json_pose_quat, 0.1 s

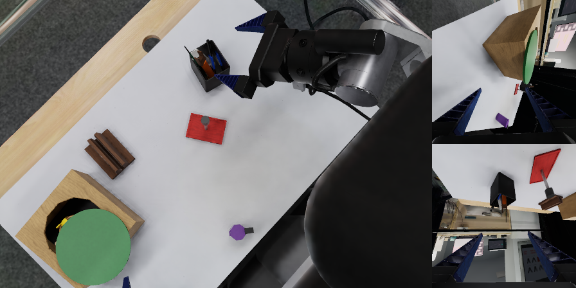R 366 -188 194, 69 25 -68, -34 94 0, 103. L 194 287 87, 73 -40 -55, 46 -31 83, 103. Camera 176 60 995, 11 -12 -99, -74 -68 0
{"right": {"position": [0.366, -0.188, 0.194], "rotation": [0.396, -0.156, 0.902, 0.070], "gripper": 0.103}, "left": {"position": [0.194, 0.287, 0.087], "rotation": [0.401, 0.768, 0.432, 0.251], "gripper": 0.103}}

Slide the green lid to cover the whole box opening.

{"left": {"position": [0.196, 0.289, 0.084], "rotation": [0.398, 0.772, 0.425, 0.256]}}
